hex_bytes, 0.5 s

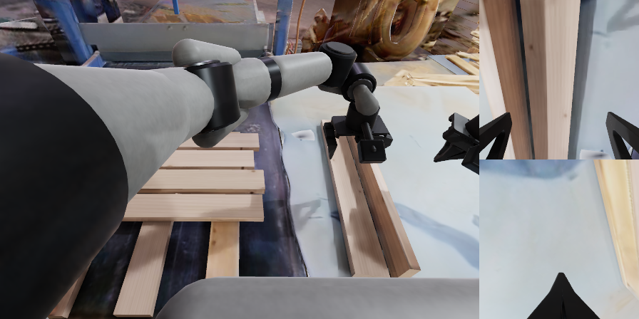R 463 387 388, -21 96 18, -83 -27 49, 0. L 267 398 411, 10 99 -1, -99 10 8, 84. Base. Camera 505, 0 71 70, 100 0 0

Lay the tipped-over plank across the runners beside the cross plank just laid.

800800800800800800FFF7ED7E78BE80D7F48150E3800800800
